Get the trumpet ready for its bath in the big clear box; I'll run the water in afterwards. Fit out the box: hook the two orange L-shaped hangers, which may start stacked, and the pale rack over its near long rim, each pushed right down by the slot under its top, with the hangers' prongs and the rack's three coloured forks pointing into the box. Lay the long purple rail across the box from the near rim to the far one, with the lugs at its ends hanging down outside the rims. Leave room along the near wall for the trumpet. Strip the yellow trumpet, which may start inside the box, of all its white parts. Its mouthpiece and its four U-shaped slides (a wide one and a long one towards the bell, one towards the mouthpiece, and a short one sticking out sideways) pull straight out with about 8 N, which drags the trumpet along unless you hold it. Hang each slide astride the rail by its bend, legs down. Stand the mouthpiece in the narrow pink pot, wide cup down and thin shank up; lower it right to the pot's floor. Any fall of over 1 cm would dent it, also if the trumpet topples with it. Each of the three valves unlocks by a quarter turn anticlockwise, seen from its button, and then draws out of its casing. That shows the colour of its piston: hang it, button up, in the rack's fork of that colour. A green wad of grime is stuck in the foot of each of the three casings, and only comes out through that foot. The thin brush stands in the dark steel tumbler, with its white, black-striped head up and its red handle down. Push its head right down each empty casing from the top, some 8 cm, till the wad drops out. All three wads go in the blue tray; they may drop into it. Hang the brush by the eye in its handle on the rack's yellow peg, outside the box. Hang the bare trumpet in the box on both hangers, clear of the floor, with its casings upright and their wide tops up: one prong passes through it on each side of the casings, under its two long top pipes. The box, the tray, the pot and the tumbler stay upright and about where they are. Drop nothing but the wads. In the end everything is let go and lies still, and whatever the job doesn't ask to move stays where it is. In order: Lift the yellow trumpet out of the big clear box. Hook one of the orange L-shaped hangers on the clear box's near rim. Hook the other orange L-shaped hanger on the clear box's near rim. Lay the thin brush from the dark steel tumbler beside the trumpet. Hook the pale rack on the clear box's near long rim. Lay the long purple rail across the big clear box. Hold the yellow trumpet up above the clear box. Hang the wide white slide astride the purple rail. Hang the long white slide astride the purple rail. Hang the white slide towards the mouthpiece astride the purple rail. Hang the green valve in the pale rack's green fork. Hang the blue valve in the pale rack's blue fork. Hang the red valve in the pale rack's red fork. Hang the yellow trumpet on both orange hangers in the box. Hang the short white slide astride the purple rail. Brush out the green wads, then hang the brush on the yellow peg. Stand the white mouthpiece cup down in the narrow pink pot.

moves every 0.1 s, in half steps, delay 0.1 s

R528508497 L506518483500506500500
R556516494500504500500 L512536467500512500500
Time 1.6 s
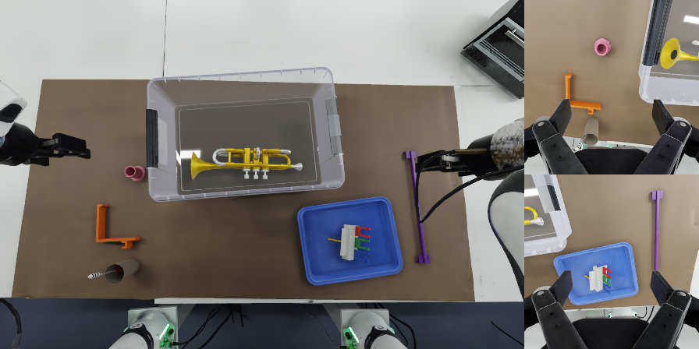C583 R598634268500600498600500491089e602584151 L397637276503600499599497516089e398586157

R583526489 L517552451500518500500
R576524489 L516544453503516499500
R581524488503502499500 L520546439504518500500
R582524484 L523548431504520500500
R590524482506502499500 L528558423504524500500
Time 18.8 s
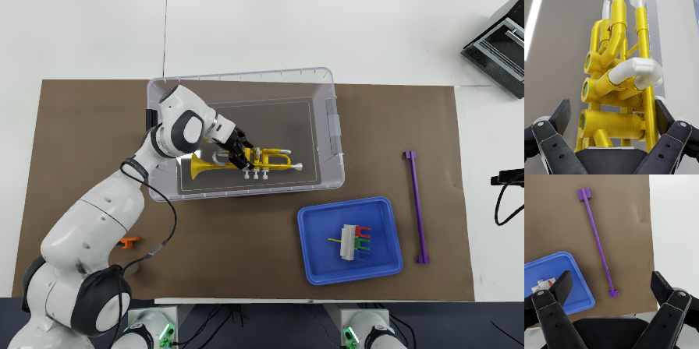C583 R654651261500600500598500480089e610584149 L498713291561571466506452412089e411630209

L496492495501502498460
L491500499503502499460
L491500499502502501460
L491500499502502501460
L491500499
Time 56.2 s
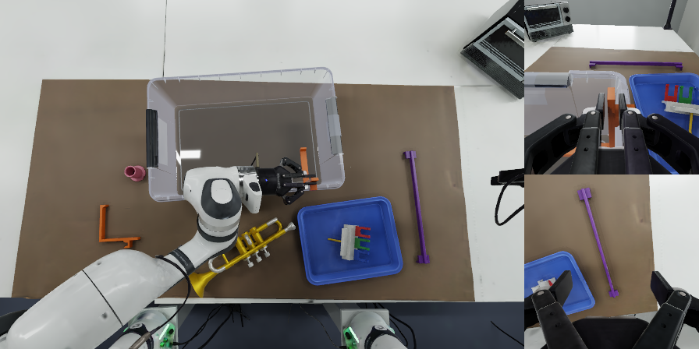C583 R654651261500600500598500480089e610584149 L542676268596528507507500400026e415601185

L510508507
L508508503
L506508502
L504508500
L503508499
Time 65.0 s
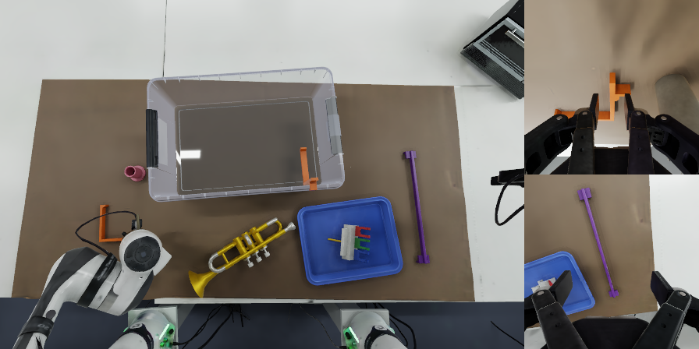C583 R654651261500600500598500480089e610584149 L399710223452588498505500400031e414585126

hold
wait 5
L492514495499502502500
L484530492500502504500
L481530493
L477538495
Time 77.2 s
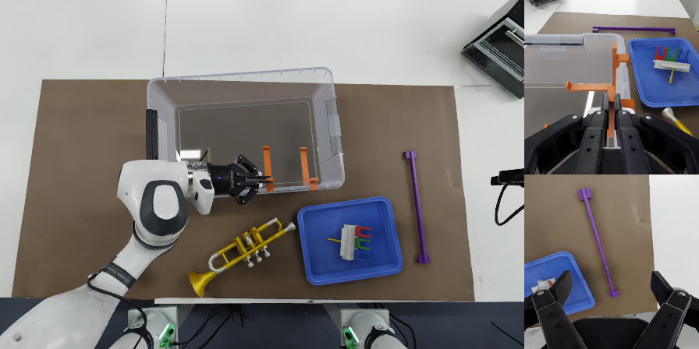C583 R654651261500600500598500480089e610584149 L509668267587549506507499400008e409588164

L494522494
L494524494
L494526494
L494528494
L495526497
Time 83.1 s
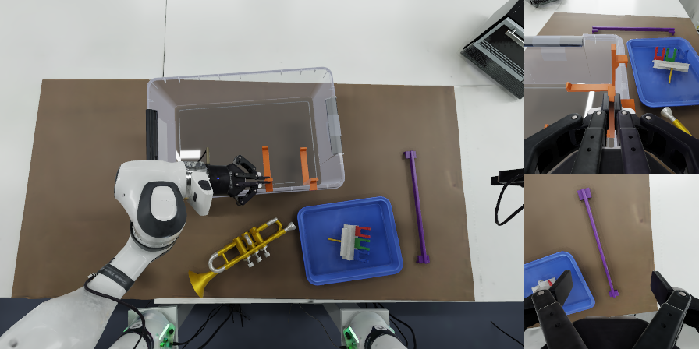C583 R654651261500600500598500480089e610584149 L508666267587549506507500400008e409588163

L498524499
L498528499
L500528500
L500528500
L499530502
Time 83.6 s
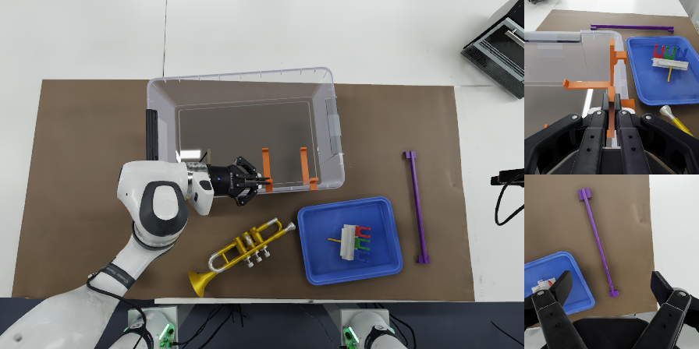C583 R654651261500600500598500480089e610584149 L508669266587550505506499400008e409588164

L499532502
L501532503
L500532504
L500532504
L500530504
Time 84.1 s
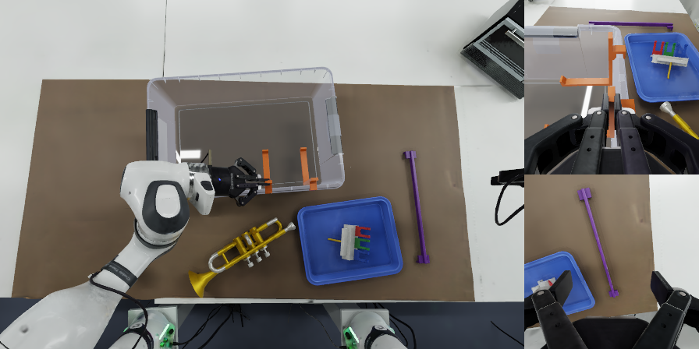C583 R654651261500600500598500480089e610584149 L508672266587550504505498400008e409589165

L500530504
L500534504
L500538504
L500538504
L500538504
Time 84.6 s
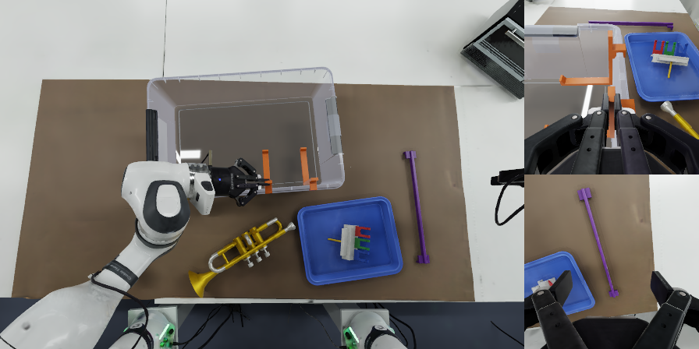C583 R654651261500600500598500480089e610584149 L508673266587549504505499400008e409589166

L500538504
L500538504
L500538504
L500538504
L500538504
L500538504
L498522506
L498508506
L499492509503496499493
L499478509
L498462511
L497452508
L496460502
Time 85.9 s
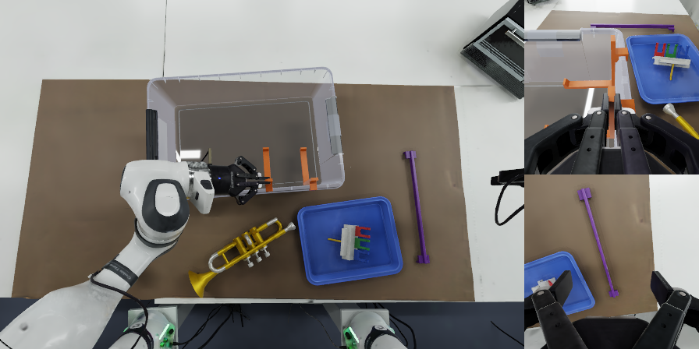C583 R654651261500600500598500480089e610584149 L508670268587548505506500400008e409589166

L495474497
L494486491
L492494490
L492496490
L492496490
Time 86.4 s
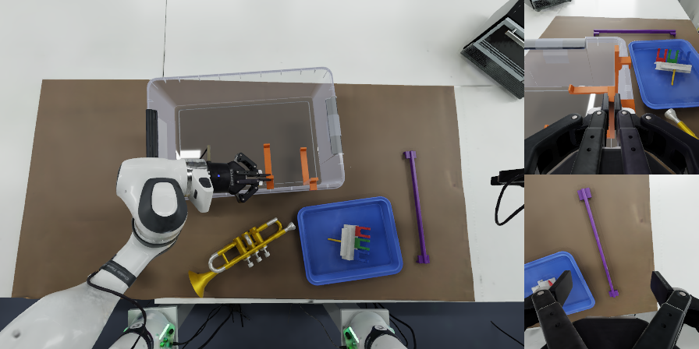C583 R654651261500600500598500480089e610584149 L509666269588548506506501400008e409589165

L494496491
L494498491
L494502491
L494504494
L495504497
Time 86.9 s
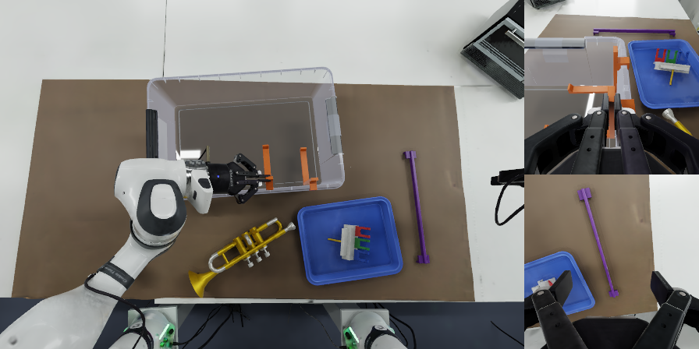C583 R654651261500600500598500480089e610584149 L508666268587549506507500400008e409588163

L497502501
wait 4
L503506499
L503512499
L504518498
L503522499
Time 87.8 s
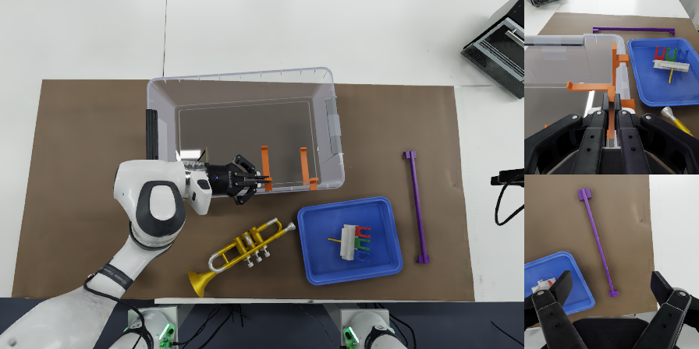C583 R654651261500600500598500480089e610584149 L508667267587549506507500400008e409588163

L504524500
L505518503
L506520506
L506522509
L508524510
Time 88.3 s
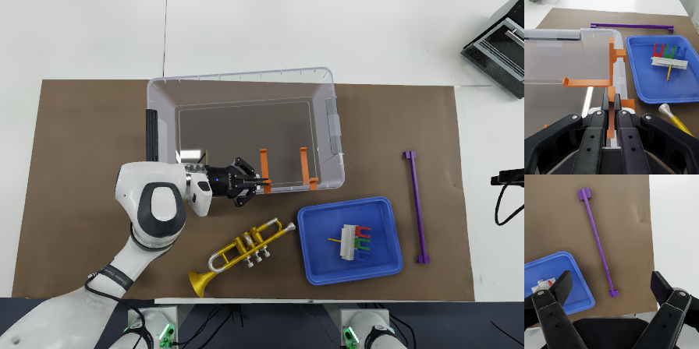C583 R654651261500600500598500480089e610584149 L507669266586550505507498400008e409588163

L510526511
L510530511
L511532512
L511536512
L513538513
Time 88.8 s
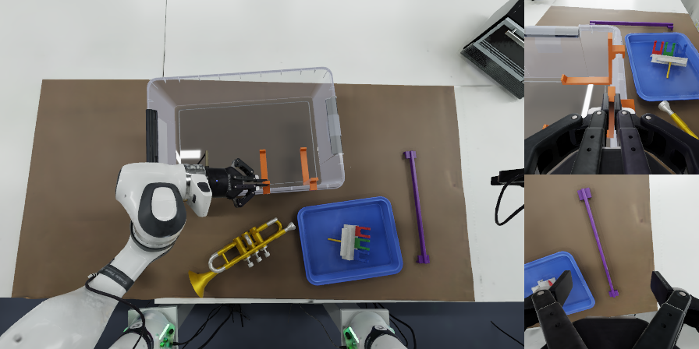C583 R654651261500600500598500480089e610584149 L506671265586551505506498400008e409588163

L512536515
L514536516505498496493
L514534516505498496493
L514532516505498496493
L516526515505496496493
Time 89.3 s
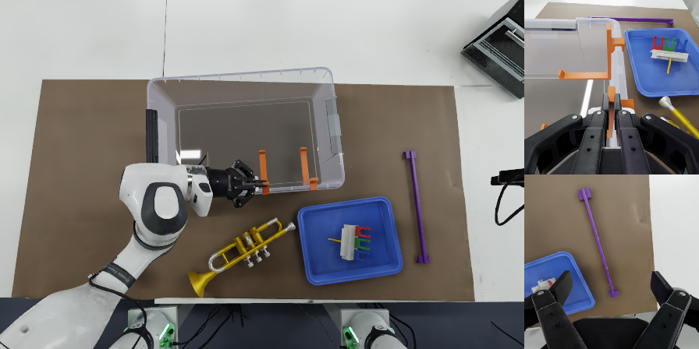C583 R654651261500600500598500480089e610584149 L506675265586551504506498400008e409589165

L516522515503496495493
L516522515505498496493
L516522515505498496493
L516522515505498496493
L516522515505498496493
L515522514
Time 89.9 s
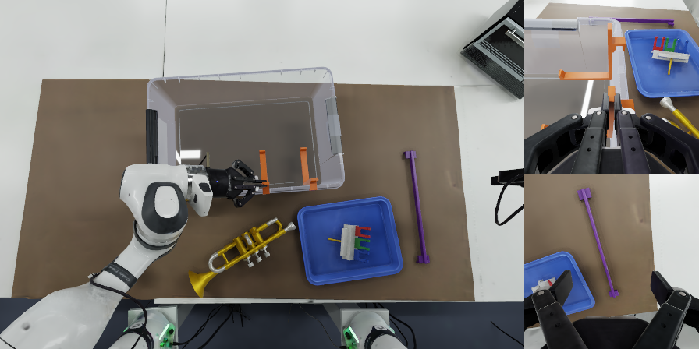C583 R654651261500600500598500480089e610584149 L506675266587549505506498400008e409589165

L511522512
L511522512
L511522512
L511522512503498499518
L511522512503498499518
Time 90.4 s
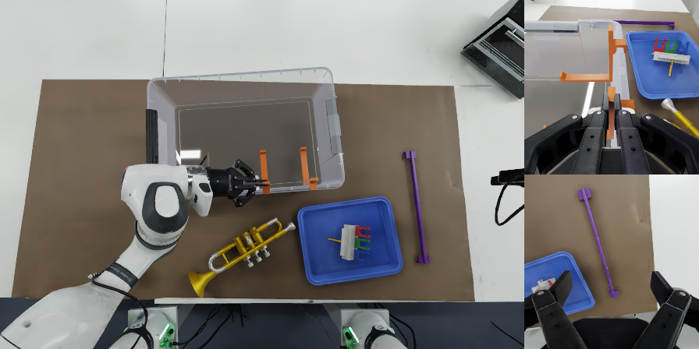C583 R654651261500600500598500480089e610584149 L507675266587549505506499400008e409589166

L511522512503498499518
L511516509503500499508
L508512505
L505512503
L503512502
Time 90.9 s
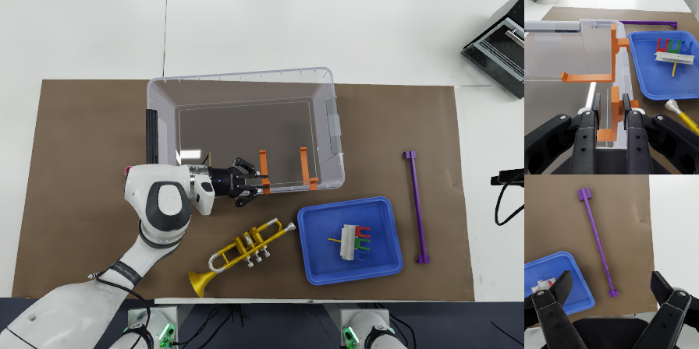C583 R654651261500600500598500480089e610584149 L508676267587548506507500400026e409590167

L501512503
L499512502
L499512502
L499510502
L474498500
L449484498
L423472491497498505500
L398462482492496509500
L400460474491498511500
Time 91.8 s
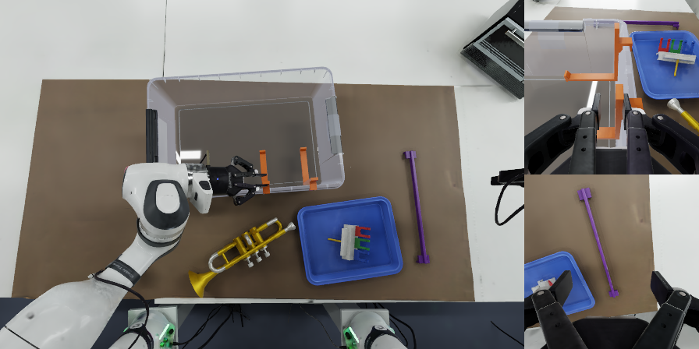C583 R654651261500600500598500480089e610584149 L505676268587548506508500400026e408589167

L393452462485494516500
L393446448477492521500
L395444437473490523500
L391444432470488524500
L389448428469486525500
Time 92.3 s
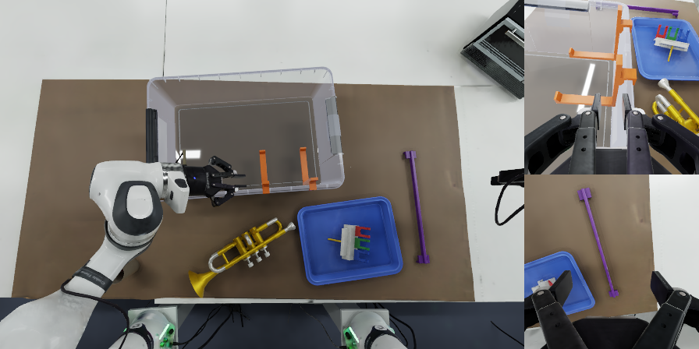C583 R654651261500600500598500480089e610584149 L490673266582557505512492401026e406586159

L394454432469488525500
L392456431468486527500
L391458432467486529500
L401460436469486525500
L397462434468484527500
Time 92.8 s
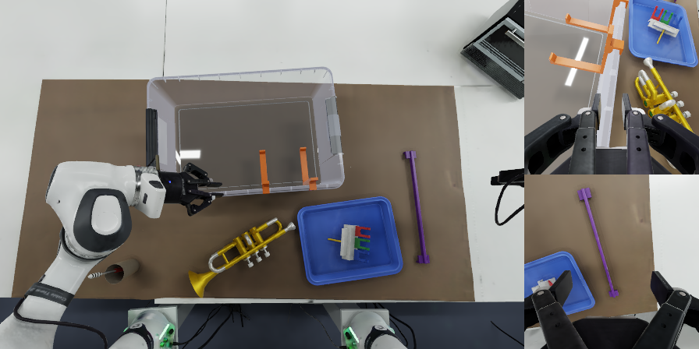C583 R654651261500600500598500480089e610584149 L474668260573568500520479404026e405584149

L394464432467482529500
L404466435470484528500
L401464436469484530500
L396464436466482530500
L408466443470484528500
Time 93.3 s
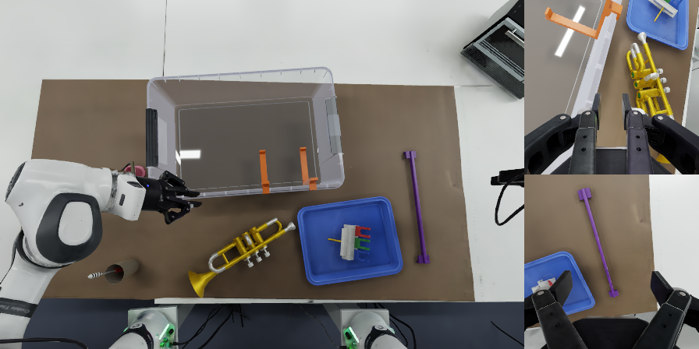C583 R654651261500600500598500480089e610584149 L460666253562578493530468410026e404583143

L404466443469482530500
L399468439468480532500
L413468444470482528500
L406468442469480530506
L400470438467480533506
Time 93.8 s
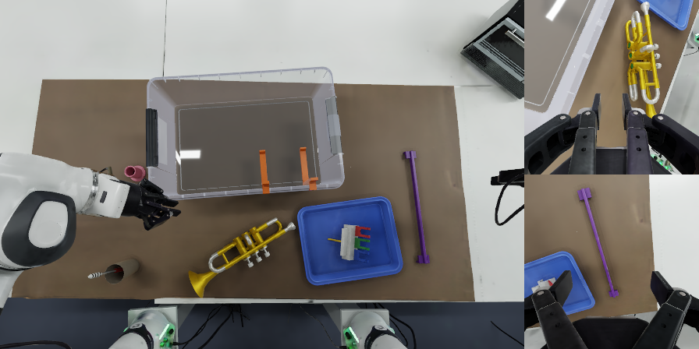C583 R654651261500600500598500480089e610584149 L445664247551584483542458420026e404583141

L411472443472482529505
L406474442471480531500
L400478438468478534500
L414478442471480531500
L409480441469480533500
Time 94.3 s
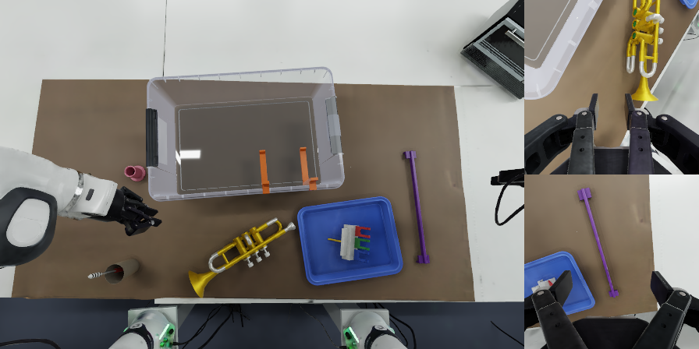C583 R654651261500600500598500480089e610584149 L434664241541587473553454429032e403583142

L404484438466480535500
L416486446471482531500
L411490445468480532505
L404494443466478535505
L414492449469480530500
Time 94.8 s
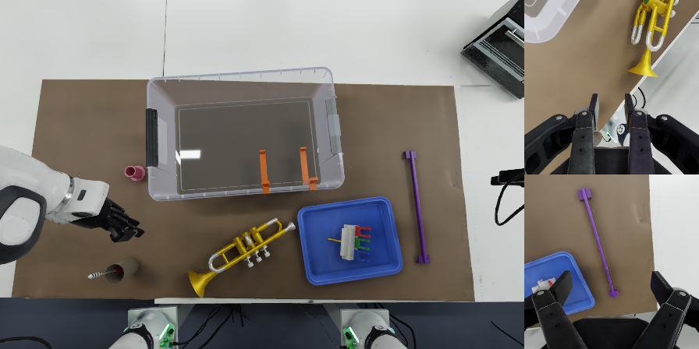C583 R654651261500600500598500480089e610584149 L422666234529588462564453439034e403583142

L410496447468478532500
L406498442466478535500
L414496445469480533500
L414500442468480532500
L409502439467478533500
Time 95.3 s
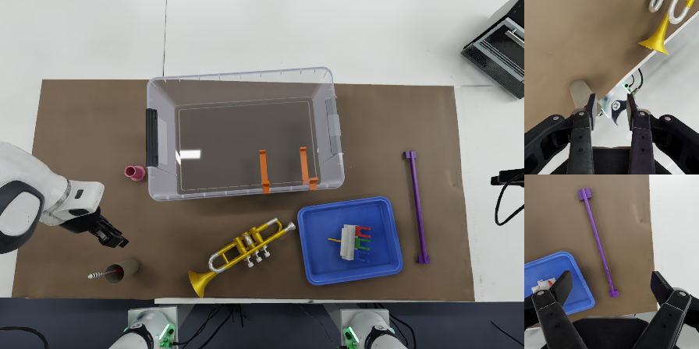C583 R654651261500600500598500480089e610584149 L409670227520585451574454452036e401583146

L413502439469480533500
L411508435468478534500
L411510431468478534500
L415512429468478534500
L434502441475482527500
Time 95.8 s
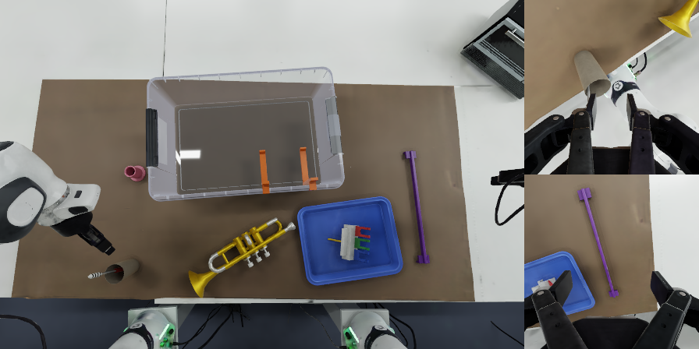C583 R654651261500600500598500480089e610584149 L397675220513578439584459464036e399584150

L440498445478484526500
L444494447481486526500
L446494446481486526500
L448492448482486524500
L452490452483486522500
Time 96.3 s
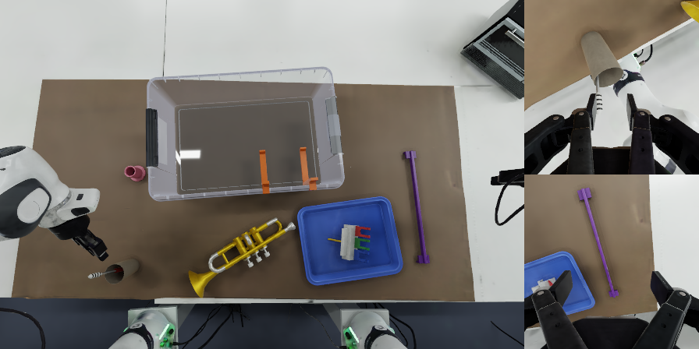C583 R654651261500600500598500480089e610584149 L390679215509574433588462471036e398585153

L455488455484486521500
L458486458485488519500
L458484458487488520500
L459484460487488520500
L461482461487488520500
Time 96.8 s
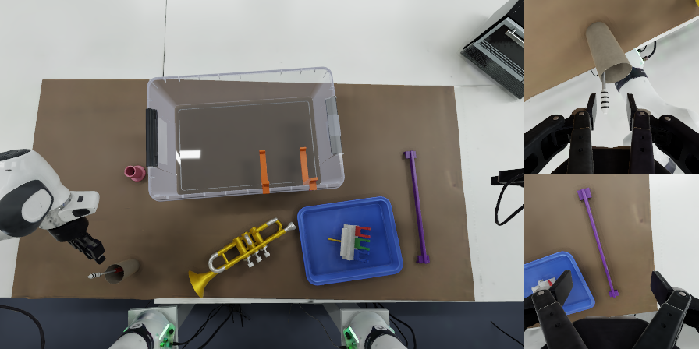C583 R654651261500600500598500480089e610584149 L387682212508571430590465474036e397585154

L464480463488490518500
L470478466489490517500
L471476467490490515500
L473474468492490516500
L473474468492490516500
L473474468492490516500
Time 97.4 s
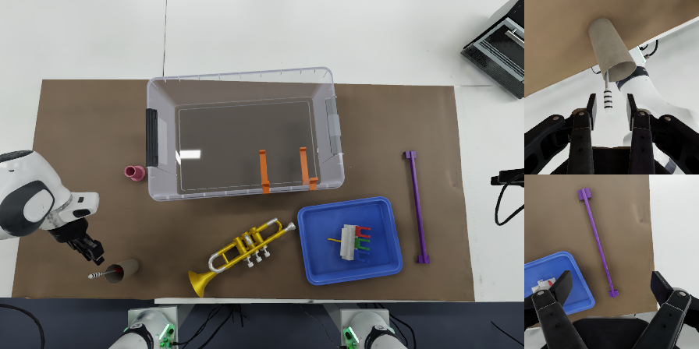C583 R654651261500600500598500480089e610584149 L385683211507569428591466476036e397585155

L479476474494492513500
L485480483497494508500
L494484491
L499488494
L501494498
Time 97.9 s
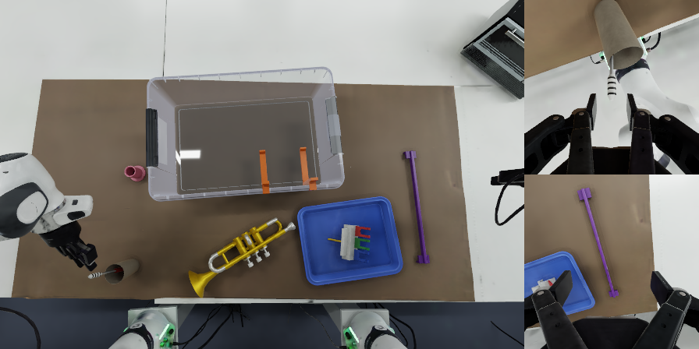C583 R654651261500600500598500480089e610584149 L382680208506567426594470481036e396585154

hold
hold
L501506498
L501506498
L503506499
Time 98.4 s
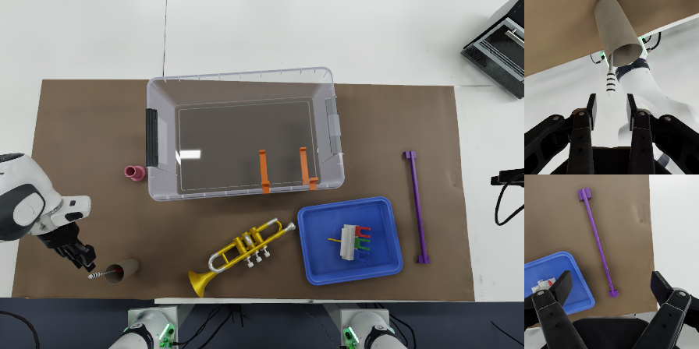C583 R654651261500600500598500480089e610584149 L382679207506567426594471481036e397585153

L502504501
L501502503
L501502503
L502502504
L502502504
L502502504
L501502503
L501502503
L501502503
L500514493
L499522483
L499522480
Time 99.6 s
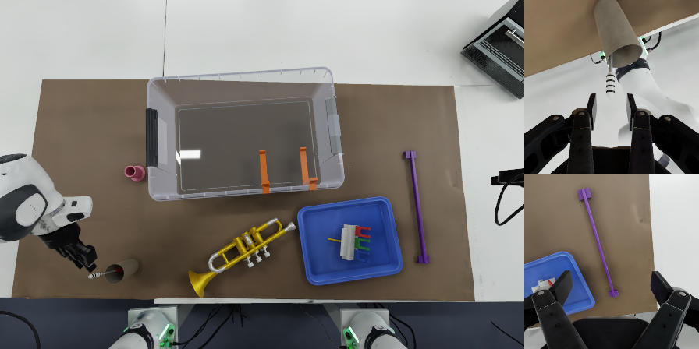C583 R654651261500600500598500480089e610584149 L382680207506567426594471481036e397584153

L499522476
L499518476
L499514476
L497508479
L497506479
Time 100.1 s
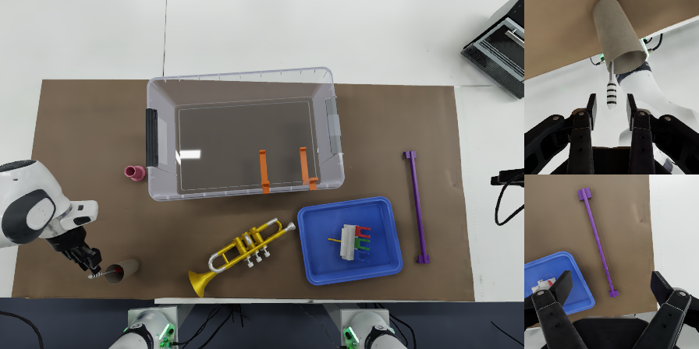C583 R654651261500600500598500480089e610584149 L383684204506566425594471481036e397584152

L497506479
L497508479
L498510477
L496506481
L495502485
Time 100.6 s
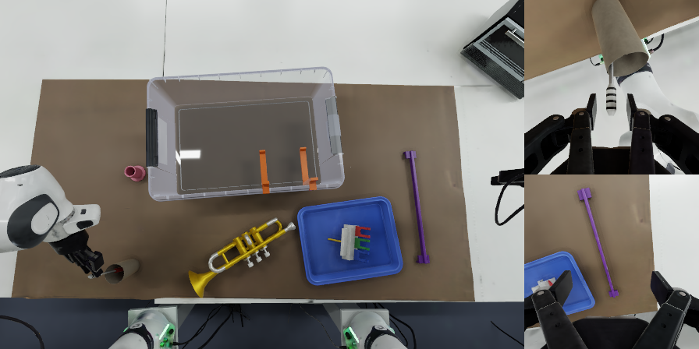C583 R654651261500600500598500480089e610584149 L383686202506566425594471481036e398584151

L496498488
L495498492
L495496492
L497498493
L498498496
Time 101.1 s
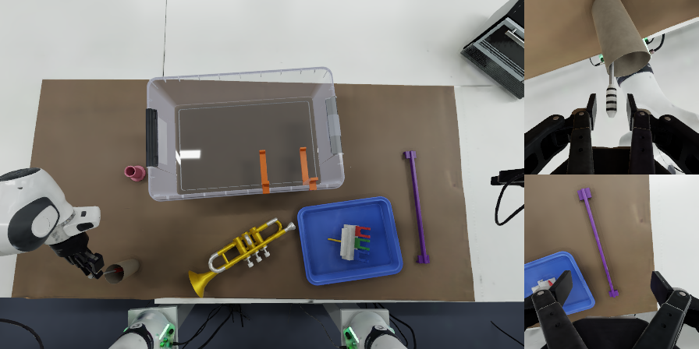C583 R654651261500600500598500480089e610584149 L383687201506567426594471481036e398584150

L499498497503502499464
L500500500501502498464
L500500500500502500465
L500502500500500500481
L502502501500500500489
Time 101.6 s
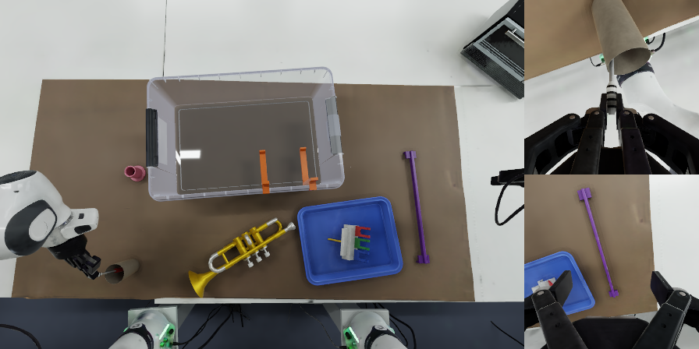C583 R654651261500600500598500480089e610584149 L382686200506568427594471480012e399584148

L501502503500500500489
L501502503500500500489
L501502503
L501502503
L501502503
L501502503
L502502501
L502502501
L502502501
L502502501
L493452503
L486404503
L481358504
L475324503
L472318503499500502490
L472322503500500504490
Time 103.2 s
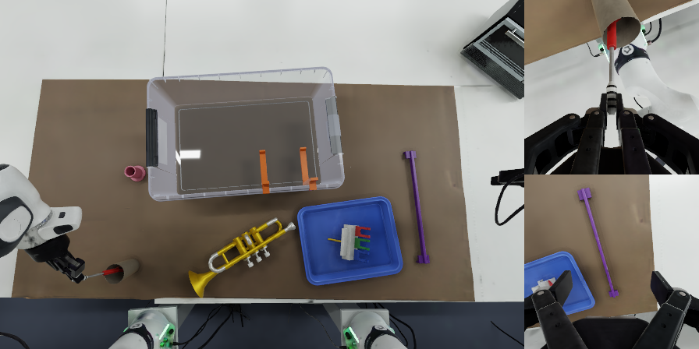C583 R654651261500600500598500480089e610584149 L380670201505568427594471480012e400583145

L474374519503502528490
L476424537505502551490
L485458552512502570490
L497474564518504578490
L504474579529506581490
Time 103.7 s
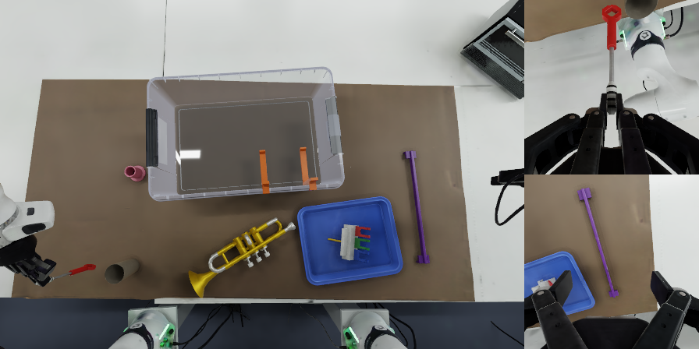C583 R654651261500600500598500480089e610584149 L375652207486572432597496476012e402583141

L510466585538506577490
L520458591547508571490
L528450594555510566490
L544444598564512560490
L558440599569516556490
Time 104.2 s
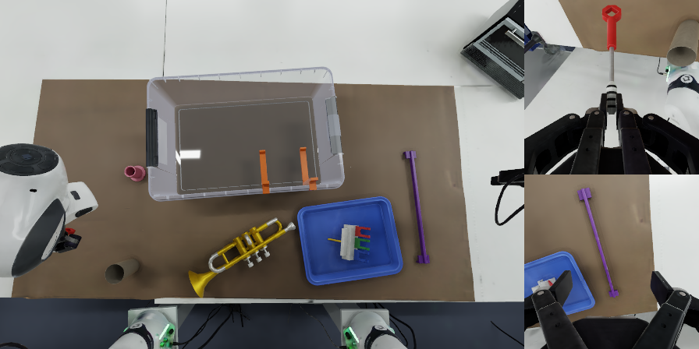C583 R654651261500600500598500480089e610584149 L379648228444572459583550475012e406583139

L582440598575520546490
L599444594578522538490
L624452585582526524490
L640458574583530515490
L661470556581534504490
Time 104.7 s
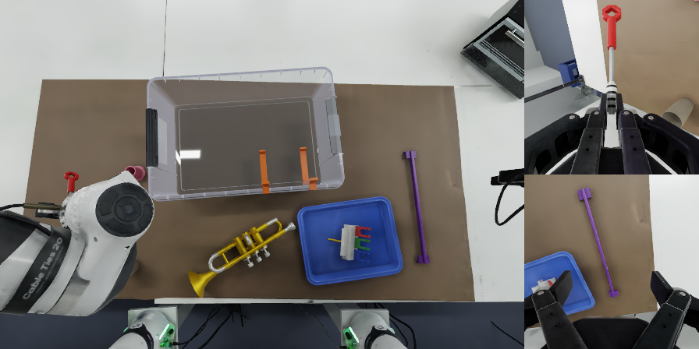C583 R654651261500600500598500480089e610584149 L399640248427568502568573490012e410584133

L676478540579536496490
L687496513572538484490
L690510494566538476490
L684528469556538469490
L679540451549538465490
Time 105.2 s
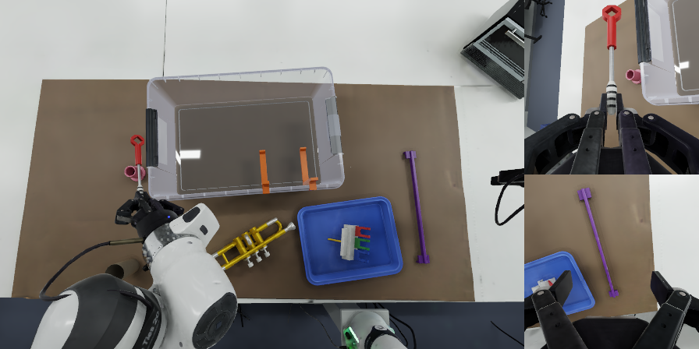C583 R654651261500600500598500480089e610584149 L439639256442563552574567502012e411585120

L670556429539536461490
L662568414530534460490
L646580399522532459490
L636590388515532458490
L620602377508530458490
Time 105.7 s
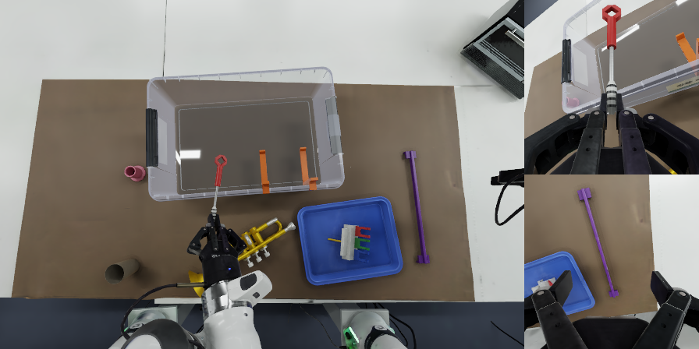C583 R654651261500600500598500480089e610584149 L477654241478561576588547488012e409588109

L607608371503528459490
L588616367498524463490
L578618365495522463490
L565622366492520469490
L554624368491520470490
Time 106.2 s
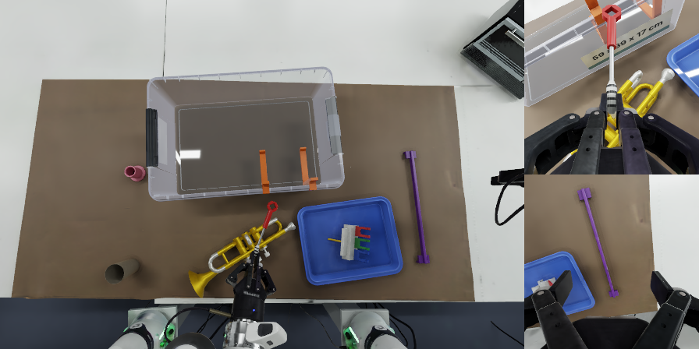C583 R654651261500600500598500480089e610584149 L500679214512566575591523465012e408590102

L541626374488518474490
L531626385487514475490
L518620405489510481490
L513614420492508483490
L508582462498502489490
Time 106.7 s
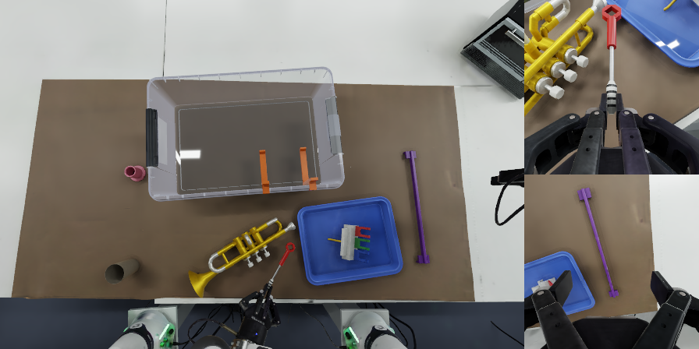C583 R654651261500600500598500480089e610584149 L509707185534572560585504448012e415595096

L504554498504496491490
L505528522507492493490
L509516527508490491490
L512508526507490493490
L514506523507490493490
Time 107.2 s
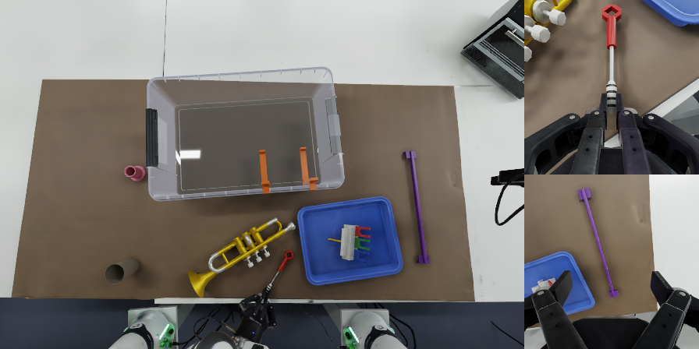C583 R654651261500600500598500480089e610584149 L508719179536573557583502445012e425604087

L515498521505492492490
L518492521505492492490
L516488522505492492490
L516488522505490492490
L518488521504490491490
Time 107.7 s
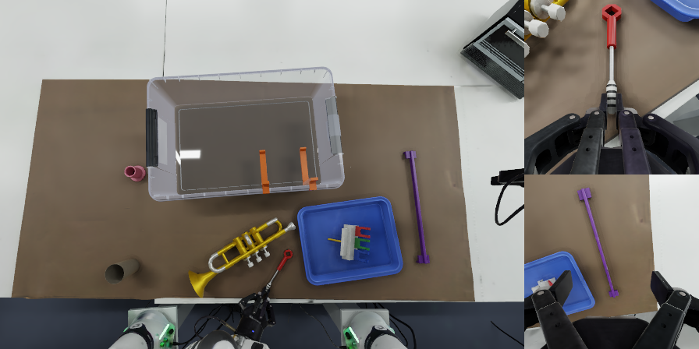C583 R654651261500600500598500480089e610584149 L508721180536573558583503445012e427606085

L518488521504490491490
L517490518504494493490
L516490513505496496490
L512494508
L508496503
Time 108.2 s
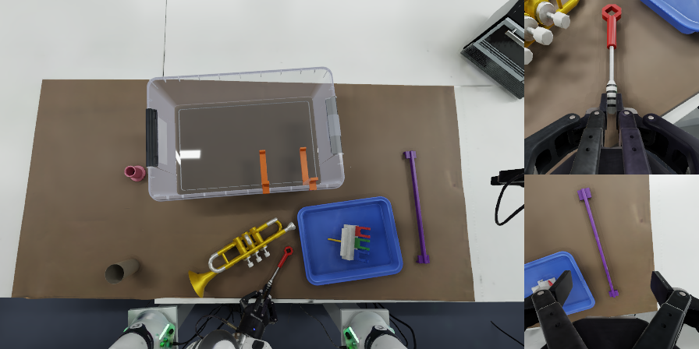C583 R654651261500600500598500480089e610584149 L509720182536571560585501448012e429608084

hold
hold
hold
hold
hold
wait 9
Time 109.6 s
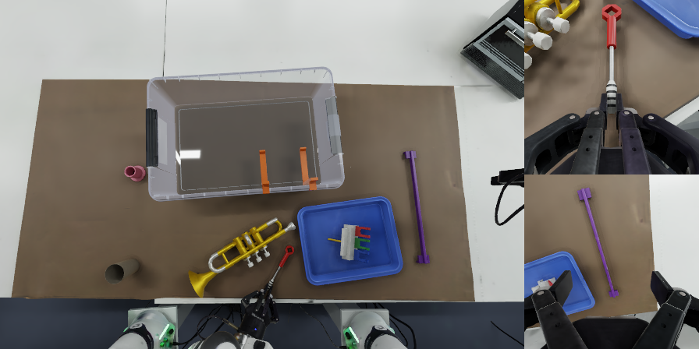C583 R654651261500600500598500480089e610584149 L510719183536570561586501448012e429609083

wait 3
L499500497498500499518
L499500497498500499518
L499500497500502500518
L499500497500502500509
hold
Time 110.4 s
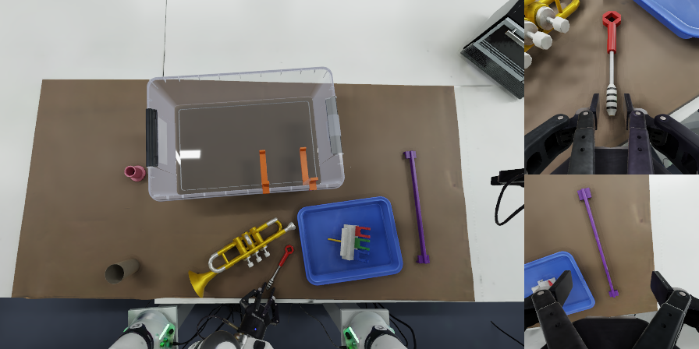C583 R654651261500600500598500480089e610584149 L510719182536570561586500449029e429609084

hold
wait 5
L493474488
L485448479
L479426470
L470422462
